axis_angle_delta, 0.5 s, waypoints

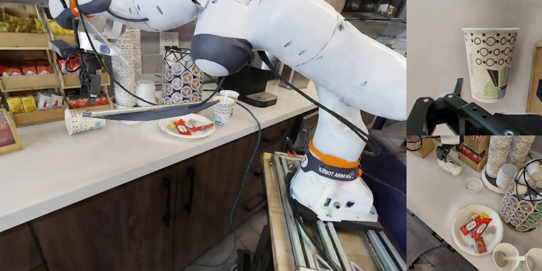R 775 -112 112, 15 13 -98, 77 -64 4, 88. Camera 267 536 397, 12 -88 -47, -98 -18 9

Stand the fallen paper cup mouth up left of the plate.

position: 0.0 0.0 -9.5; rotation: -0.65 -0.73 0.21 3.5; gripper: 7.8
